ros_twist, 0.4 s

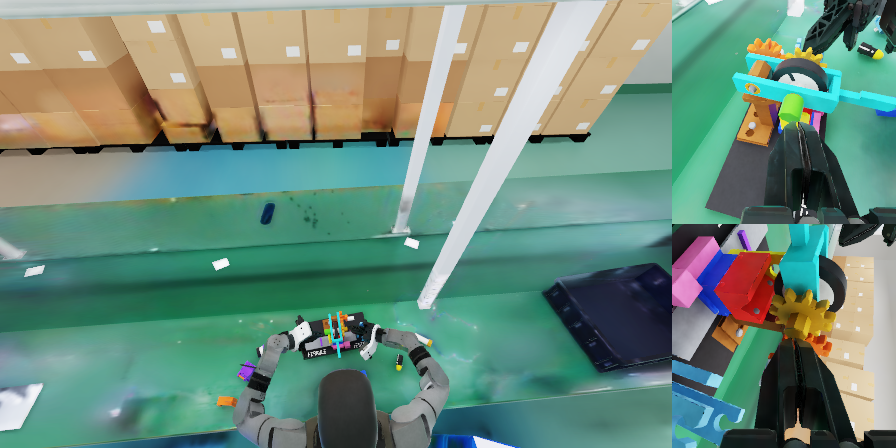R 332 -45 114, 41 85 -34, 13 31 94, 0. L 310 70 138, 32 -81 -48, -94 -33 -6, 0. Camera -47 25 1129, 66 -4 -75, -7 -100 -1

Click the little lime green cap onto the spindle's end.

right_twist: {linear: {x: 0.001, y: -0.001, z: 0.000}, angular: {x: 0.00, y: 0.01, z: 0.00}}
right_gripper: {position: 0.000}
left_twist: {linear: {x: 0.005, y: -0.012, z: -0.017}, angular: {x: -0.02, y: 0.01, z: 0.00}}
left_gripper: {position: 0.000}
